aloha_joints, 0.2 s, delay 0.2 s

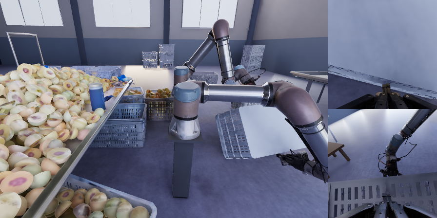R joints -107 -53 126 -204 -121 -134, -570 -128 433, -39 65 -65, 91 36 -19, 1. L joints 258 -3 53 -79 -35 11, -650 88 130, 32 -90 -28, -89 -38 23, 0. Camera 62 991 804, 5 -92 -38, -100 -6 1
[4.497, -0.053, 0.932, -1.381, -0.610, 0.192, 0.00, -1.860, -0.930, 2.198, -3.561, -2.118, -2.346, 0.01]

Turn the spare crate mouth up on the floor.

[4.490, -0.027, 0.893, -1.354, -0.614, 0.109, 0.00, -1.848, -0.938, 2.211, -3.583, -2.119, -2.328, 0.46]
